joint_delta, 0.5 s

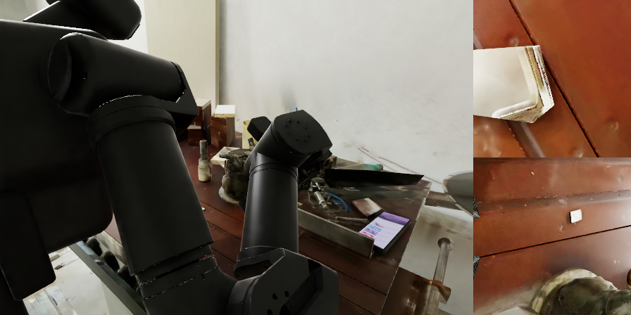R joints 12 -41 -7 -142 15 48 90, 306 -201 91, 9 57 -81, 99 -16 0, 36. L joints -60 84 -71 -138 127 59 52, 262 245 52, 18 -11 -98, -50 -87 0, 85. Camera -168 -558 478, 70 60 -39, 65 -76 0

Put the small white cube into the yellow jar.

R507491492490500510497501 L500500500500500500500501
